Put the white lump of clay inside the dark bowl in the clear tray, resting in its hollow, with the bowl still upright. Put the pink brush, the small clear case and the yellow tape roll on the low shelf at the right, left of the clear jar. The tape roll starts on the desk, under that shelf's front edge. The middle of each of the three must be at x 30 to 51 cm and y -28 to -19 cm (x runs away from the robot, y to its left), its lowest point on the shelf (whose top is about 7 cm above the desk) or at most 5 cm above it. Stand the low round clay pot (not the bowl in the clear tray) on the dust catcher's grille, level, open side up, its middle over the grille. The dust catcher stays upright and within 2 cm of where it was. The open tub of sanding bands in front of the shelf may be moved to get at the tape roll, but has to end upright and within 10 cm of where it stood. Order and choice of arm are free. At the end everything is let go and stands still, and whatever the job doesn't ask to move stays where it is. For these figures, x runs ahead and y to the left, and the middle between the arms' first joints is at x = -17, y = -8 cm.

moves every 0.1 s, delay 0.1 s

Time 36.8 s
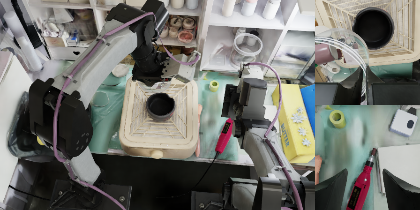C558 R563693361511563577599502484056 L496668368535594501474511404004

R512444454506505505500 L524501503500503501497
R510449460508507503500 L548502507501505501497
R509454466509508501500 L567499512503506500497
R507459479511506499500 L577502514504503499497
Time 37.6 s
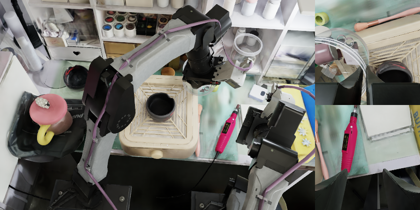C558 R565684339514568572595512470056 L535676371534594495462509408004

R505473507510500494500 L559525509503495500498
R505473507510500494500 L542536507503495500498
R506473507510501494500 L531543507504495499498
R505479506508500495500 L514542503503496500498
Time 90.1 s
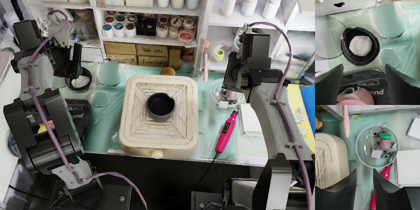C558 R552674377499571571598515487024 L432681396520568571596499474067

done
